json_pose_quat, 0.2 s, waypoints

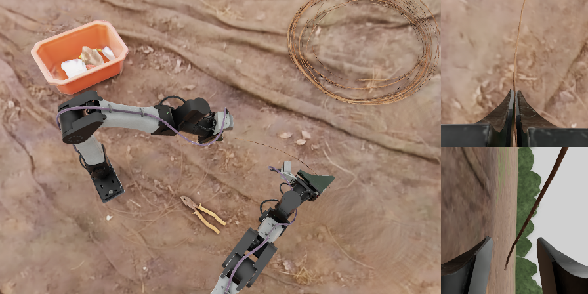R 651 -111 163, 97 25 -2, 2 1 100, 46. L 408 187 203, 70 -36 -62, -46 -89 0, 2. Camera 161 -242 1381, 18 32 -93, 87 -50 0
{"right": {"position": [0.651, -0.111, 0.163], "rotation": [0.429, 0.439, 0.565, 0.551], "gripper": 0.046}, "left": {"position": [0.408, 0.187, 0.203], "rotation": [0.103, 0.873, -0.214, 0.426], "gripper": 0.002}}

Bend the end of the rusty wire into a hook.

{"right": {"position": [0.651, -0.112, 0.159], "rotation": [0.435, 0.448, 0.561, 0.543], "gripper": 0.045}, "left": {"rotation": [0.104, 0.873, -0.213, 0.426], "gripper": 0.000}}
